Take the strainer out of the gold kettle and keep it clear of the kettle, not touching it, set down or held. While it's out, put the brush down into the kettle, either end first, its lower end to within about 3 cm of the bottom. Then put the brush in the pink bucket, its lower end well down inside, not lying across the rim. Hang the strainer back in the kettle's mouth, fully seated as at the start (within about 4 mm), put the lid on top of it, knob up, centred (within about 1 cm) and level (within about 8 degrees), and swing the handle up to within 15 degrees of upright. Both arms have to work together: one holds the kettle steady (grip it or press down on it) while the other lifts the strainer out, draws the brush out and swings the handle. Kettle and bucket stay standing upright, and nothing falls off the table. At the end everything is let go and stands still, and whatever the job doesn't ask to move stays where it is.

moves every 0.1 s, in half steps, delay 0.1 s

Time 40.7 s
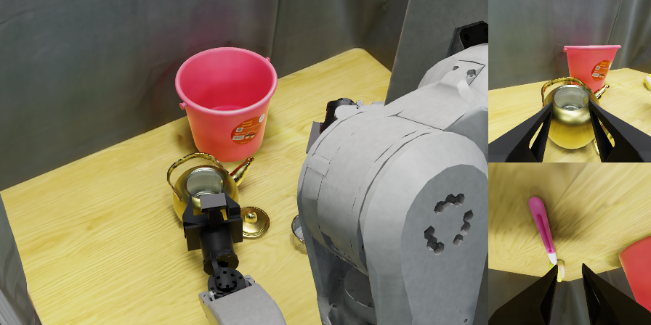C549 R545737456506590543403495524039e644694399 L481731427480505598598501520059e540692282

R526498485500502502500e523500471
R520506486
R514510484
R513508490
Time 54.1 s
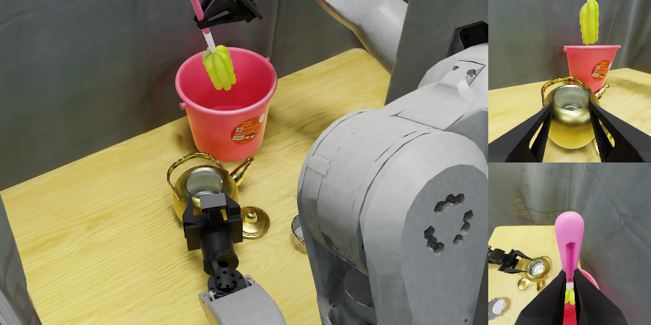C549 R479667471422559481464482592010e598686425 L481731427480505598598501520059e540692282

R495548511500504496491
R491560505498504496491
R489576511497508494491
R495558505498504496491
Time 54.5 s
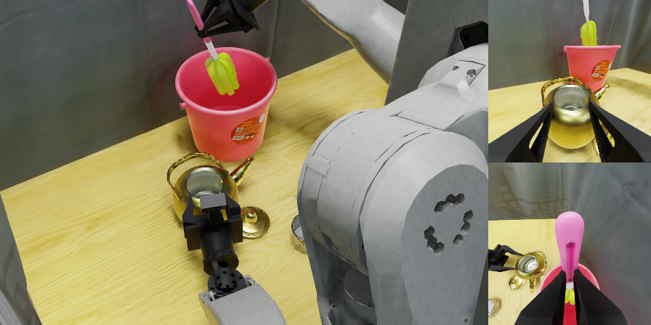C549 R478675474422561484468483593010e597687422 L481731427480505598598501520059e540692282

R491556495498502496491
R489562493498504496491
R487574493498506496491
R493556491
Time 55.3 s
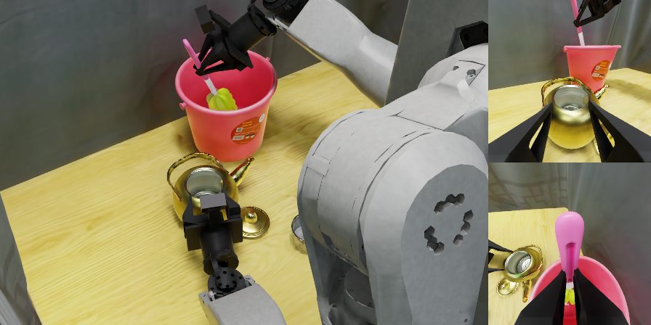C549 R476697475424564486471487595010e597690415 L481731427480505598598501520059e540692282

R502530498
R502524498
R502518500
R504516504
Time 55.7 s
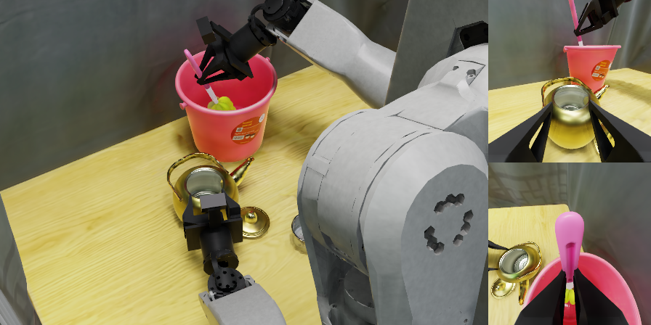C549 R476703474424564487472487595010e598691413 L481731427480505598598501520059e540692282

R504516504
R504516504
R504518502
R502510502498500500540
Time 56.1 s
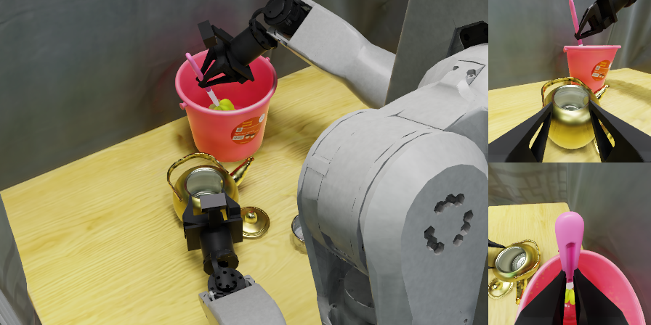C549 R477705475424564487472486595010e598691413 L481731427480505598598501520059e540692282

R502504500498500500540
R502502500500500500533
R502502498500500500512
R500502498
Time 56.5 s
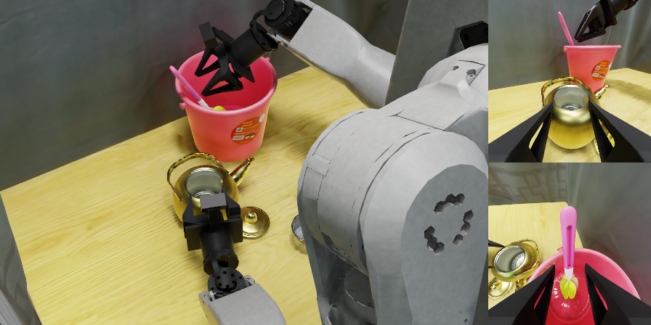C549 R477706475424564487472487595049e598691413 L481731427480505598598501520059e540692282

hold
hold
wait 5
R517478504
R533458506
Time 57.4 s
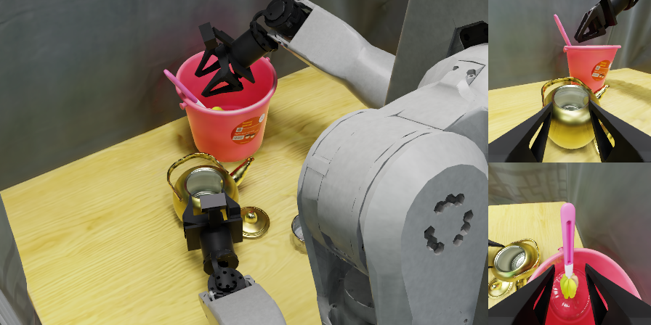C549 R477706475424564487472487595049e599691413 L481731427480505598598501520059e540692282

R541452505507498495500
R547464509515498488500
R547488488524496479500
R546506466529492474500
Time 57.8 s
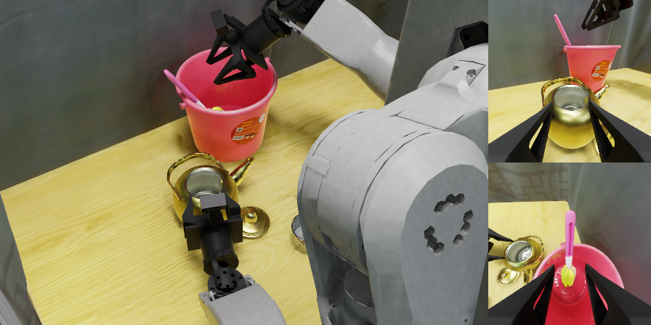C549 R484698475427568490471483594049e605691415 L481731427480505598598501520059e540692282

R547516450525490475475
R552524448520492478475
R549524454518494480486
R549524450514492480500
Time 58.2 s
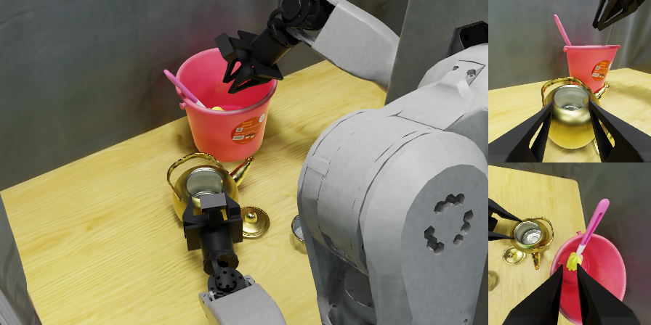C549 R494701465441581499460472587022e616692417 L481731427480505598598501520059e540692282

R546524446512492482500e538506483
R548524448514492482500e538508477
R534522460509494487500
R531520452505492489500
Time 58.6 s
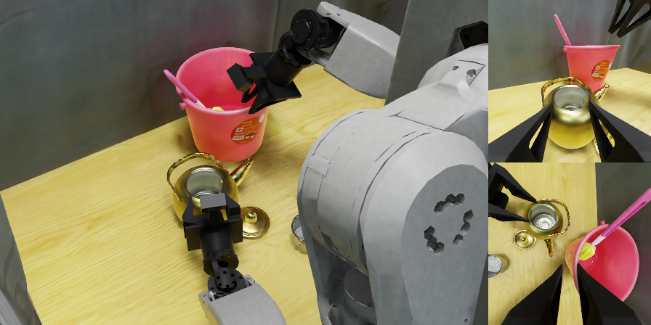C549 R501705456450586503453469583023e624692415 L481731427480505598598501520059e540692282

R539522453509492487500
R546524448510492483500e538504481
R535524458505494487500e524506477
R531524458505494489500
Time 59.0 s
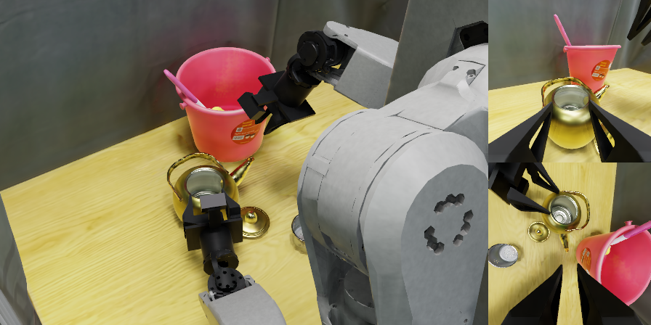C549 R510710447459591506445470578023e631692413 L481731427480505598598501520059e540692282

R534526448505492487500
R542526443506492485500
R534522466505496489500e524502481
R532526464505494489500e522504477
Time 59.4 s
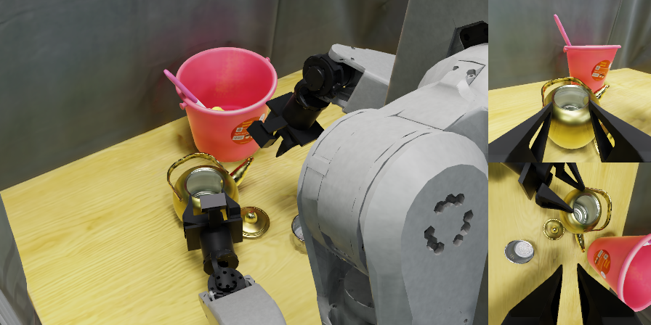C549 R514714438465593507440472575023e635693411 L481731427480505598598501520059e540692282

R535532454505492487500
R539534439502488486500
R531526458503492490500
R533530468503494488500
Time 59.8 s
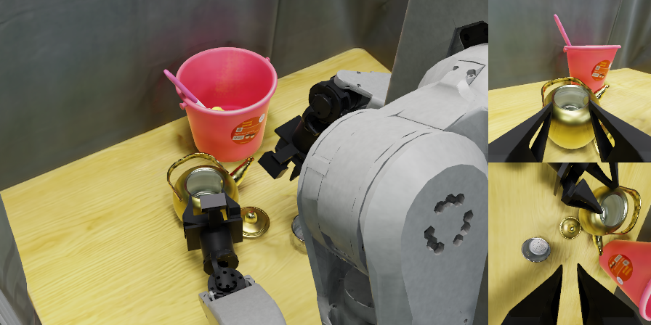C549 R520720428472596507433475570023e639693407 L481731427480505598598501520059e540692282

R534536462502492486500e518502480
R533538456502490486500e517504474
R526532465501492490500
R521530469499494490500
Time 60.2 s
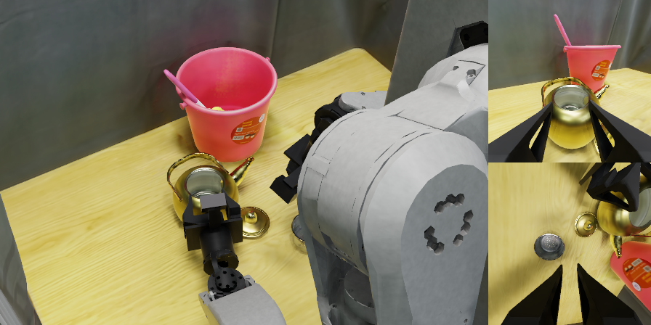C549 R527727420480598508427480565023e643693405 L481731427480505598598501520059e540692282

R514528484501494492500
R511526491503496494500
R511524491501496494500
R511520493499496494500
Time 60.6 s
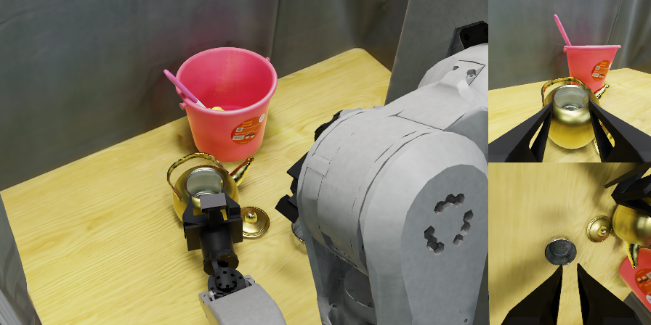C549 R529731417484598507424483563023e644693403 L481731427480505598598501520059e540692282

R507514495
R506514499499498494500
R504516498497500492500
R502518500497500492500
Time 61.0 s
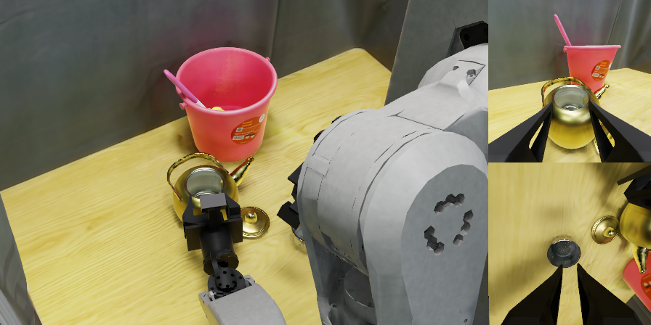C549 R530734417487599507423486562023e644693403 L481731427480505598598501520059e540692282

R498512502497500494500
R498506500
hold
hold
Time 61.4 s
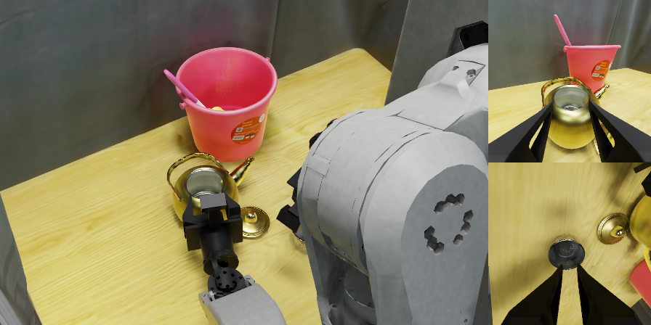C549 R531736417491599506422489562023e643693404 L481731427480505598598501520059e540692282

hold
R500516496500500496500
R499532492497500492500
R499546492493500489500
R500550496493500489500
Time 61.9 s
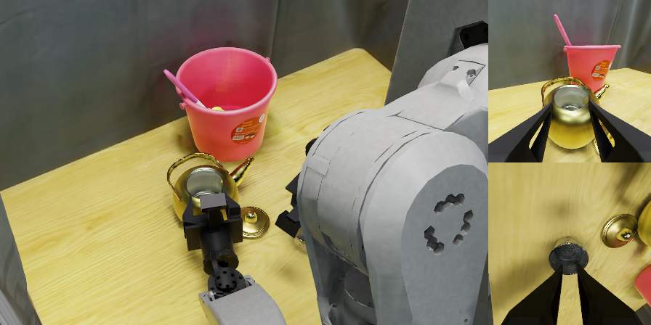C549 R531741416494600504422493562023e642694403 L481731427480505598598501520059e540692282

R498532500497500492500
R498522500498500496500
R498518500498500496500
R500514500498500496540
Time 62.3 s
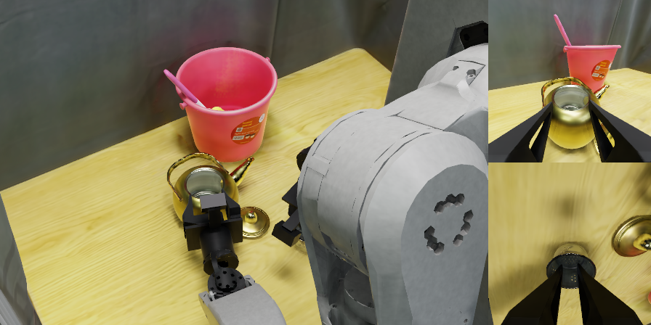C549 R531747416500600501422499562023e639694403 L481731427480505598598501520059e540692282

R498506502500500498540
R498498500500500500528
R498498500500500502520
R498498500500500502520
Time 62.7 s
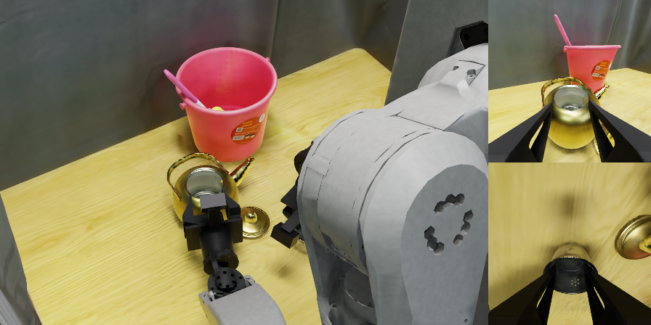C549 R531749416501600501422500562044e638695403 L481731427480505598598501520059e540692282

R500500498500500500520e501498510
R500488500500500500520e502496516
R498478502500500500520
R499460506500502500520
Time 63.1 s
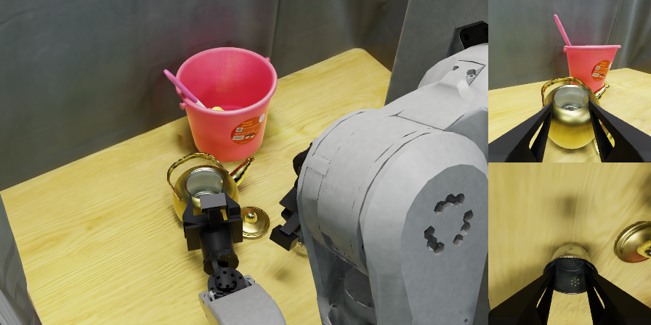C549 R531747415500600500421500561044e638694404 L481731427480505598598501520059e540692282

R501450506502502500520
R498464504502500502520
R499486506502500502520
R502502504500500500520
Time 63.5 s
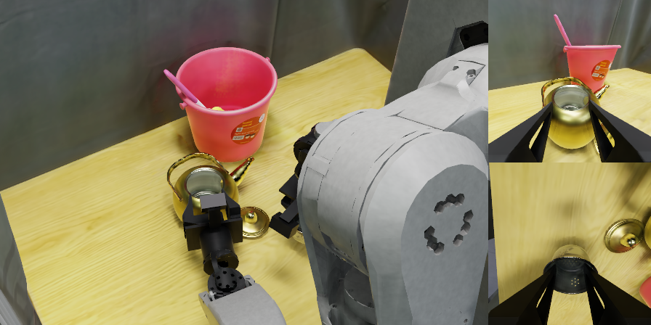C549 R530739415500600500421500562044e637694406 L481731427480505598598501520059e540692282

R502504502500500500520
R502504502500502500520
R504502500500502500520
R502502500500500500520
R500500502500500500520
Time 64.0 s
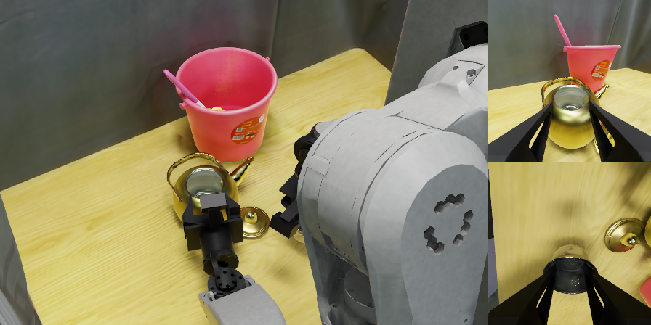C549 R530740415500600500421500562044e638694407 L481731427480505598598501520059e540692282

R500500502500500500520
R500500502500500500520
R493478507503498506520
R485458512505496511520
R462440523504498518520
R441434531502500518520
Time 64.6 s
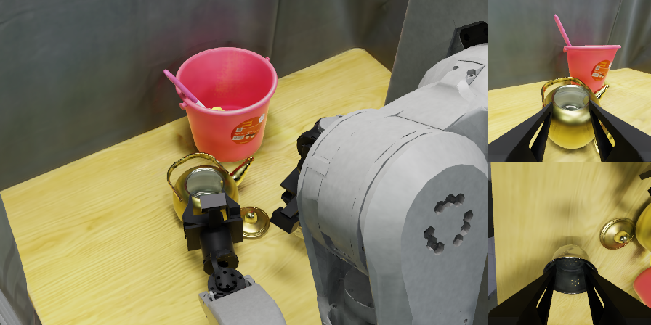C549 R528735417495600502421495561044e637693408 L481731427480505598598501520059e540692282

R430440534500502514520
R427448527497500512520e442496535
R432456522495500511520e446494535
R435462528497502508520
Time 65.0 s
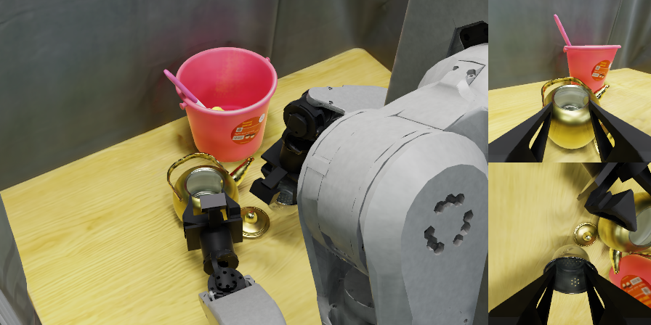C549 R517725422487599500422489562044e630693412 L481731427480505598598501520059e540692282

R433466528497504506520
R432468524495502507520
R426466519493502507520e435488530
R426470523493502507520e435484534
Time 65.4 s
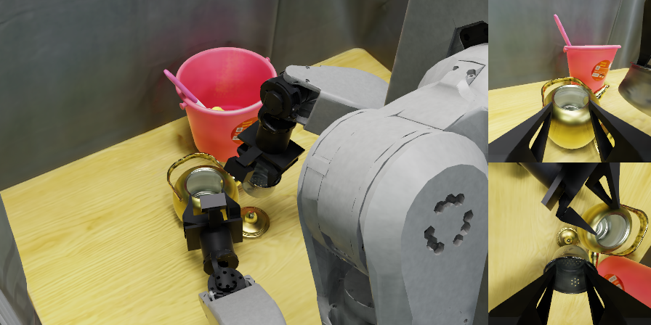C549 R504719428482598497424488564044e617692417 L481731427480505598598501520059e540692282

R427472529495502505520
R427478527493502505520
R425484517490500503520
R431488512490500503520e439478525
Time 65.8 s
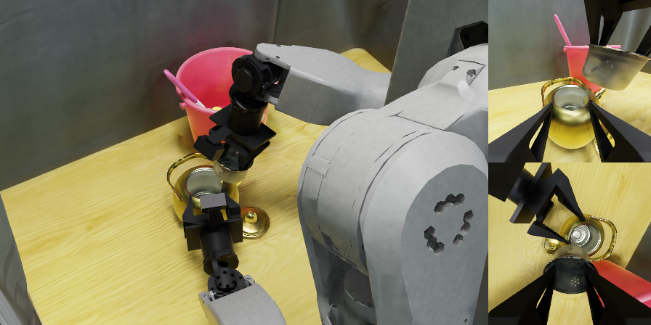C549 R492716433480598493426489566044e607689421 L481731427480505598598501520059e540692282

R444500506492498501520e453478528
R459506507494496499520
R471514507494496499520
R484512498496496498520
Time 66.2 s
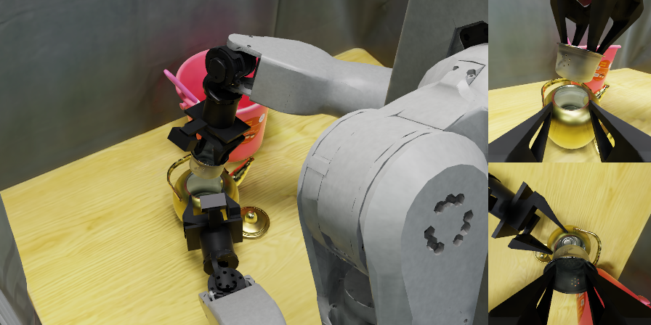C549 R482718435480597487425493565044e597686424 L481731427480505598598501520059e540692282

R491510495500498496520e493486523
R493512495503498494520e496482531
R496508502504500496520
R497506510506502497520
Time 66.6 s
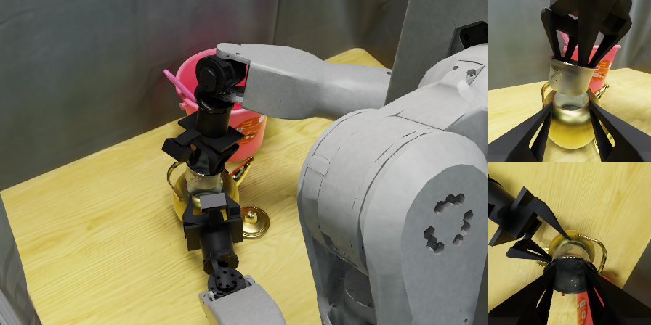C549 R480720432483597485423496564044e595685426 L481731427480505598598501520059e540692282

R500512504505500495520
R500512500503500494520e496488521
R498510498503500494520e495486523
R496508504505500495520
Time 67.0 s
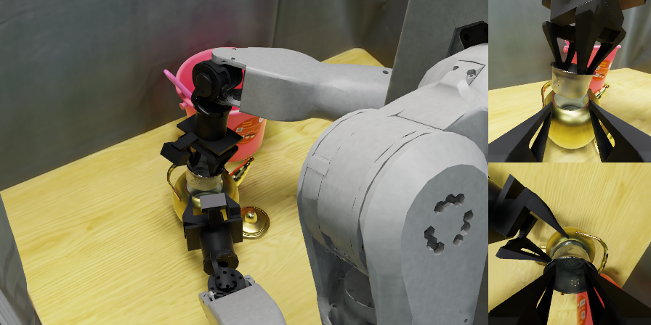C549 R480723432487598488423497564045e595683428 L481731427480505598598501520059e540692282

R497504506504500498520
R498502502502500500520
R500500498500500500520
R500500496500500500520
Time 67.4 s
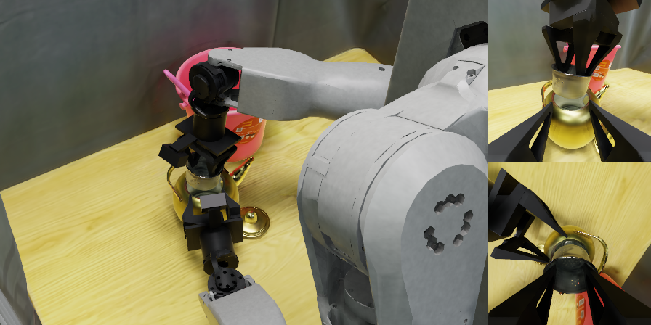C549 R480723434488599490424497564045e594682430 L481731427480505598598501520059e540692282

R500500498500500500520
R500506496502500498520
R500514496505500493520
R500518498507500491520
R500514502505500493520
R498506500504500496520
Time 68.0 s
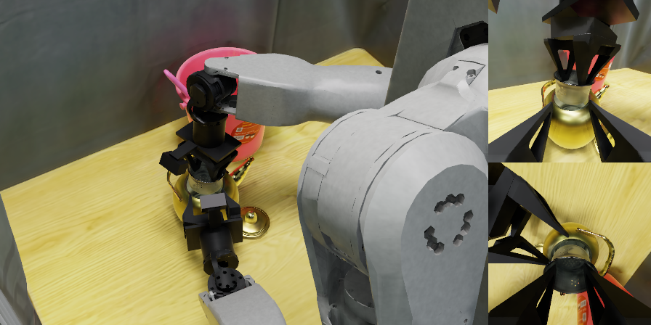C549 R481727434492599494424498565045e593682430 L481731427480505598598501520059e540692282

R498508500505500493520e488486518
R498512498505500491520e484484518
R496508504505500493520
R496502504504500496520
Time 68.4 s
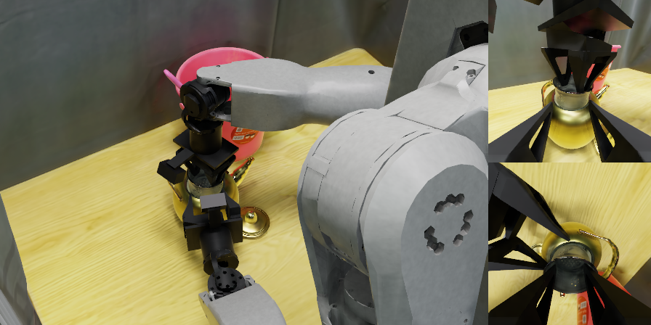C549 R481729434496600498423498564045e591680432 L481731427480505598598501520059e540692282

R498500498502500498520
R498498496500500500520
R500498498500500500520
R500500500500500500520
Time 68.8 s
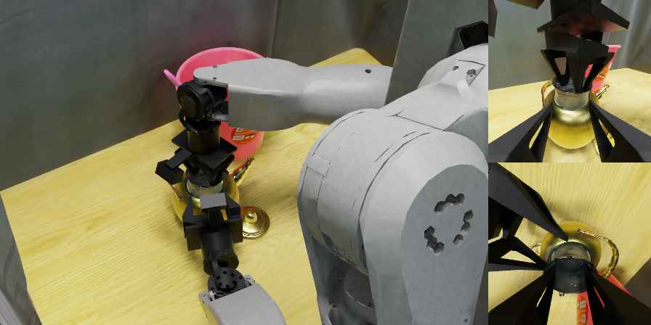C549 R481729434497600498424499564045e590679432 L481731427480505598598501520059e540692282

R500512498502500498520
R497520494502500496520
R497520494502500496520
R495514495502500498520
R498514498502500500520
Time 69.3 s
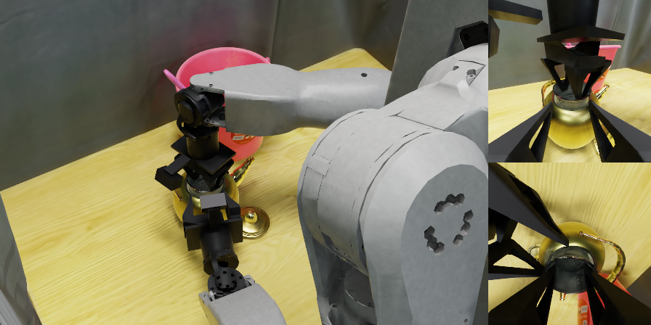C549 R481732433500600499424500564045e589680431 L481731427480505598598501520059e540692282

R498516498500500500520
R500516498500498498520
R500512496500498498520
R498510496500500500520
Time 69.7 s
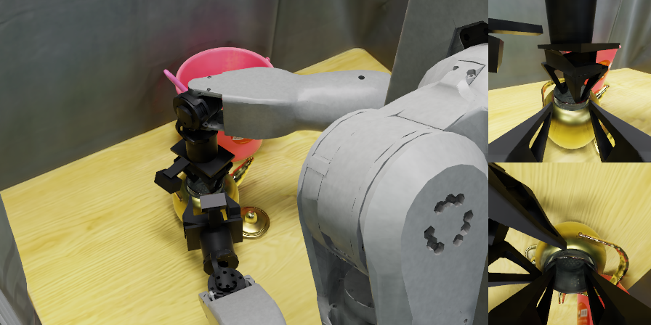C549 R480735434501600500424501565045e588680431 L481731427480505598598501520059e540692282

R498508498500500502520
R500508496500500500490
R502504498500500500490
R500500498500500500491
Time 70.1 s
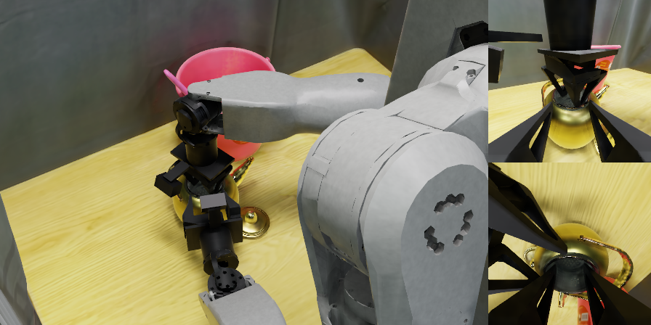C549 R480736433501600500424500565040e588680430 L481731427480505598598501520059e540692282

hold
hold
R500500500
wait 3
R500476500
R500452500
